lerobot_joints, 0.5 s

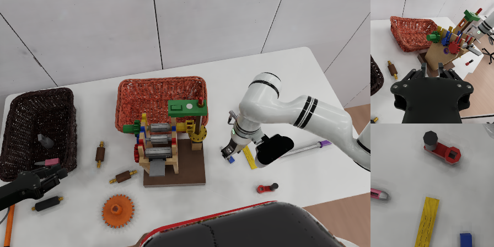R joints 51 100 -123 -72 -125 -87 27, 342 -160 65, 1 -1 -100, -36 93 -1, 32. L joints 2 -75 87 68 -128 -80 63, 323 282 245, 44 -78 -44, -64 -62 46, 23. Camera 112 38 792, 44 -10 -89, -21 -98 0
{"right_j1.pos": 50.7, "right_j2.pos": 99.8, "right_j3.pos": -123.5, "right_j4.pos": -71.6, "right_j5.pos": -125.1, "right_j6.pos": -86.7, "right_j7.pos": 27.0, "right_grip.pos": 55, "left_j1.pos": 2.5, "left_j2.pos": -74.6, "left_j3.pos": 86.5, "left_j4.pos": 67.7, "left_j5.pos": -127.5, "left_j6.pos": -80.1, "left_j7.pos": 63.4, "left_grip.pos": 39}

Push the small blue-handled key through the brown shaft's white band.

{"right_j1.pos": 49.9, "right_j2.pos": 101.1, "right_j3.pos": -124.4, "right_j4.pos": -69.7, "right_j5.pos": -126.3, "right_j6.pos": -84.4, "right_j7.pos": 26.6, "right_grip.pos": 55, "left_j1.pos": 2.5, "left_j2.pos": -74.6, "left_j3.pos": 86.5, "left_j4.pos": 67.7, "left_j5.pos": -127.5, "left_j6.pos": -80.1, "left_j7.pos": 63.4, "left_grip.pos": 38}
